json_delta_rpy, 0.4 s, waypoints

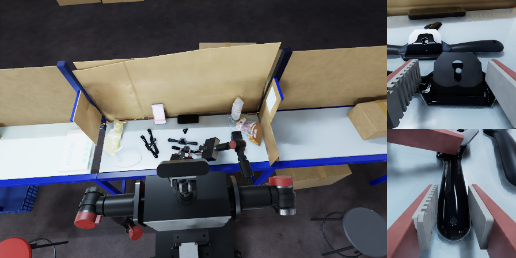R 400 -67 18, 21 67 -71, 96 -29 1, 24. L 418 16 23, 91 -26 -32, -27 -96 0, 54. Camera -181 -31 1321, 50 -1 -86, -6 -100 -2

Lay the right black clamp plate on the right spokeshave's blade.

{"right": {"position": {"x": -0.3, "y": 0.4, "z": 0.0}, "rotation": {"roll": 0.1, "pitch": 0.3, "yaw": 0.5}, "grip": 0.00}, "left": {"position": {"x": 8.9, "y": 1.0, "z": 34.4}, "rotation": {"roll": 0.2, "pitch": 0.0, "yaw": -0.5}, "grip": 0.77}}
